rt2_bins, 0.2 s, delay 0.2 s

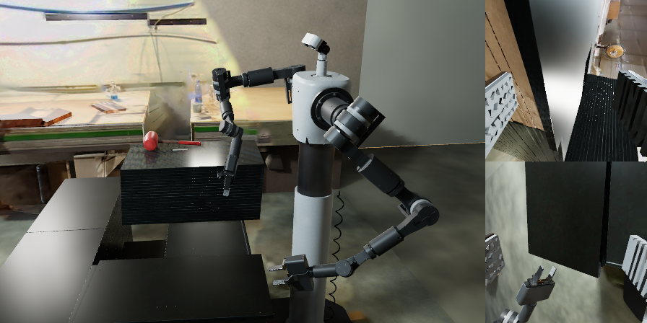R 415 81 278, 26 64 -72, -2 -74 -67, 79. L 255 391 44, 89 -35 -29, 30 -1 95, 60. Camera 534 1775 1031, -10 -93 -34, -99 11 0

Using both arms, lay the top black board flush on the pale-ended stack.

0 128 128 128 128 128 128 0 123 129 135 128 128 128 65
